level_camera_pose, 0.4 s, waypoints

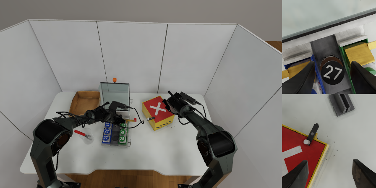R 218 727 496, 24 90 37, 77 5 -63, 59. L -140 818 496, 17 89 42, 93 0 -36, 48. Camera 923, 1 76 65, 100 -2 0
R555682374524590537577505437059 L465704374517589542593500464048

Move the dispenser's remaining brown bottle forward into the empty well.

R555682374524590537577505437060 L465704374516589542593500464000
